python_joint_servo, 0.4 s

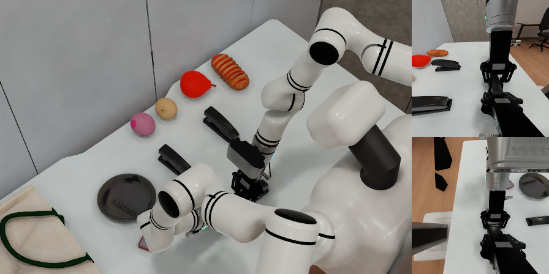R joints 110 106 -41 74 -117 -19 54, 291 20 46, 1 34 -94, 100 -3 0, 28. L joints -66 -105 -124 43 104 -62 156, 291 34 17, -2 -77 -64, -100 3 0, 31. Camera -230 621 1426, 43 -39 -82, -68 -74 0
right.servo_j([1.914, 1.844, -0.708, 1.290, -2.046, -0.335, 0.944])
right.gripper.move(0.028)
left.servo_j([-1.144, -1.826, -2.160, 0.743, 1.812, -1.080, 2.722])
left.gripper.move(0.031)

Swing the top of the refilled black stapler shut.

right.servo_j([1.908, 1.858, -0.713, 1.273, -2.047, -0.340, 0.946])
right.gripper.move(0.024)
left.gripper.move(0.000)
